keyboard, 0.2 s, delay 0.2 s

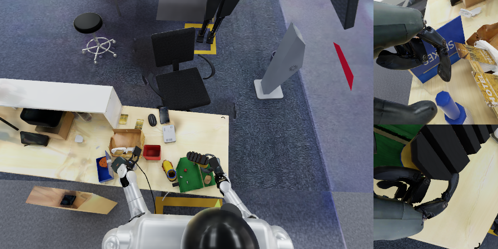R 135 1233 368, -90 32 30, 33 5 94, 63, tips 23 83 132, 2 171 142, -23 94 76, -48 99 82, -69 120 74. L -333 1234 361, 18 96 20, 82 -3 -57, 32, tips 20 -64 80, 10 -140 139, -18 -101 65, -33 -120 76, -54 -128 64. Camera 1357, 2 89 45, 100 -2 0

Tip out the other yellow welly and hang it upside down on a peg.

R> d4 r5 k1 j2 z8 L> z8
